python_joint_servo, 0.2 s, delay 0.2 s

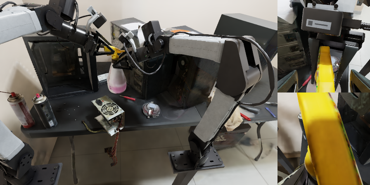R joints 27 89 76 -26 -51 -31, 303 -6 286, 8 92 -39, 100 -9 -2, 37. L joints -27 87 91 -41 46 28, 302 20 353, 17 -89 -43, -98 -19 1, 63. Camera -244 -3 566, 77 -15 -62, -14 -99 7
right.servo_j([0.475, 1.557, 1.332, -0.449, -0.896, -0.536])
right.gripper.move(0.037)
left.servo_j([-0.472, 1.525, 1.590, -0.718, 0.799, 0.494])
left.gripper.move(0.063)

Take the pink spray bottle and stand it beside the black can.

right.servo_j([0.472, 1.557, 1.326, -0.443, -0.901, -0.537])
right.gripper.move(0.000)
left.servo_j([-0.471, 1.533, 1.571, -0.708, 0.793, 0.490])
left.gripper.move(0.062)
